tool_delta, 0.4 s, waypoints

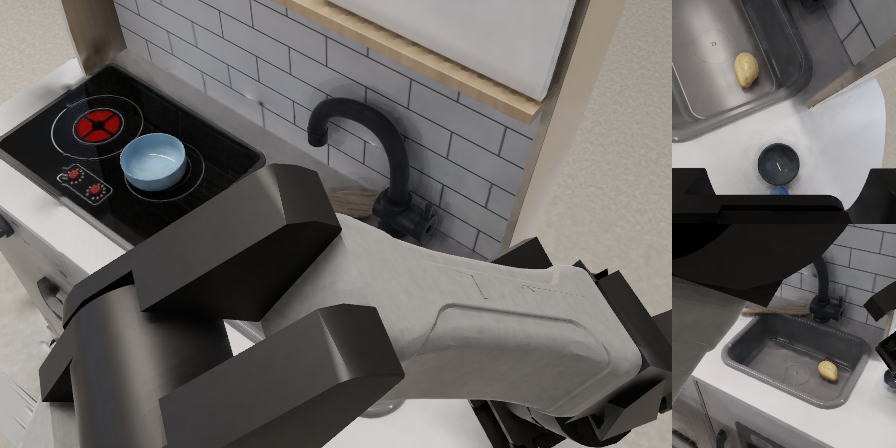R 162 601 246, -10 85 51, 88 -17 45, 43. Camera 677, 0 80 60, 100 0 0

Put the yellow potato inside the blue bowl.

R503496494501500501499
